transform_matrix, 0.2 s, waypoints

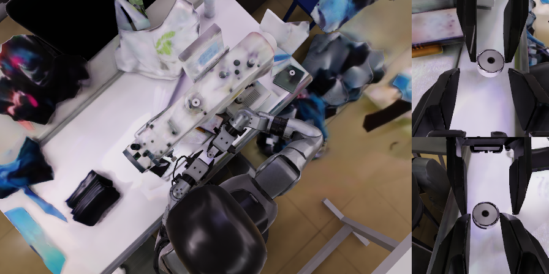R 127 -72 69, -13 86 -50, 99 14 -1, 25. L 127 -47 62, 13 -84 -53, -99 -16 0, 45. Camera 147 -59 792, 5 -4 -100, -66 -75 0
right matrix: -0.062 0.990 -0.128 0.127 0.495 0.142 0.857 -0.072 0.867 -0.010 -0.498 0.069; gripper: 0.025
left matrix: 0.087 -0.988 0.131 0.127 -0.520 -0.157 -0.839 -0.047 0.850 0.005 -0.528 0.062; gripper: 0.045

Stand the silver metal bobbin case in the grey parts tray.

right gripper: 0.018
left matrix: 0.080 -0.989 0.122 0.126 -0.515 -0.146 -0.845 -0.049 0.854 0.005 -0.521 0.064; gripper: 0.046
